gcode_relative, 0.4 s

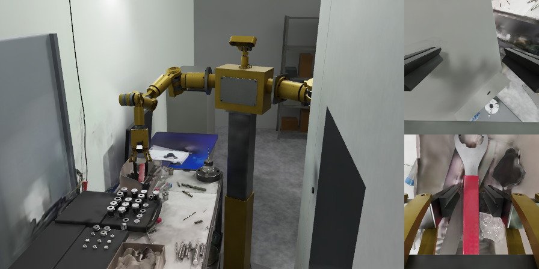R 668 -251 67, 24 15 -96, 55 -84 0, 41. L 201 544 423, 76 -3 -64, -37 -84 -40, 91. Camera 1944 778 865, -83 -44 -34, -47 88 0

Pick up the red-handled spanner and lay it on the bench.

T1 G91 G1 X-2.0 Y0.2 Z-11.8 A0.4 B-0.1 C0.1 S42.1
